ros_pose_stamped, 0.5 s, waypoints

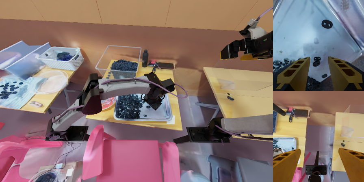R 282 -444 306, 47 1 -88, 0 -100 -1, 94. L 175 -96 28, 9 -12 -99, -72 -70 2, 44. Camera -81 4 558, 56 0 -83, 1 -100 0
right_pose: {position: {x: 0.2819, y: -0.4437, z: 0.3055}, orientation: {x: -0.970, y: 0.003, z: -0.243, w: 0.007}}
right_gripper: {position: 0.0944}
left_pose: {position: {x: 0.1748, y: -0.0961, z: 0.0280}, orientation: {x: 0.919, y: -0.388, z: 0.067, w: 0.036}}
left_gripper: {position: 0.0440}

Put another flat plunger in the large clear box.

right_pose: {position: {x: 0.2819, y: -0.4437, z: 0.3056}, orientation: {x: -0.970, y: 0.003, z: -0.243, w: 0.007}}
left_pose: {position: {x: 0.1687, y: -0.0842, z: 0.0120}, orientation: {x: 0.920, y: -0.388, z: 0.059, w: 0.015}}
left_gripper: {position: 0.0444}
